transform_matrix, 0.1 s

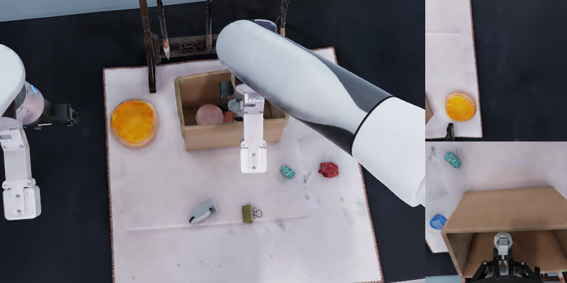R 570 -24 143, 22 0 -97, 1 100 1, 11. L 513 297 198, 22 0 -97, -5 100 -1, 44. Camera 170 48 999, 35 -1 -94, -4 -100 0
right matrix: -0.974 0.007 0.225 0.570 0.008 1.000 0.003 -0.024 -0.225 0.005 -0.974 0.143; gripper: 0.011
left matrix: -0.973 -0.054 0.224 0.513 -0.055 0.998 0.004 0.297 -0.224 -0.008 -0.974 0.198; gripper: 0.044

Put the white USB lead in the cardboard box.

right matrix: -0.968 -0.064 0.243 0.569 -0.066 0.998 -0.002 -0.026 -0.243 -0.018 -0.970 0.108; gripper: 0.000
left matrix: -0.973 -0.054 0.224 0.513 -0.055 0.998 0.004 0.297 -0.224 -0.008 -0.975 0.198
